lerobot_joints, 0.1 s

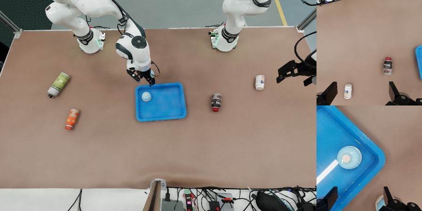R joints 37 19 14 -121 -10 141 102, 367 -68 107, 5 -1 -100, -68 -73 -2, 83. L joints -2 5 -1 -80 2 87 6, 587 512 503, 4 2 -100, -15 -99 -2, 90. Camera 864 33 1038, -33 -2 -94, 0 100 -2
{"right_j1.pos": 37.4, "right_j2.pos": 18.6, "right_j3.pos": 14.0, "right_j4.pos": -120.9, "right_j5.pos": -10.2, "right_j6.pos": 140.9, "right_j7.pos": 101.8, "right_grip.pos": 92, "left_j1.pos": -2.1, "left_j2.pos": 4.5, "left_j3.pos": -0.9, "left_j4.pos": -79.5, "left_j5.pos": 1.5, "left_j6.pos": 87.3, "left_j7.pos": 5.9, "left_grip.pos": 100}

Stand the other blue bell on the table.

{"right_j1.pos": 34.4, "right_j2.pos": 22.6, "right_j3.pos": 13.9, "right_j4.pos": -115.4, "right_j5.pos": -7.4, "right_j6.pos": 138.2, "right_j7.pos": 96.5, "right_grip.pos": 91, "left_j1.pos": -2.1, "left_j2.pos": 4.5, "left_j3.pos": -0.9, "left_j4.pos": -79.5, "left_j5.pos": 1.5, "left_j6.pos": 87.3, "left_j7.pos": 5.9, "left_grip.pos": 100}
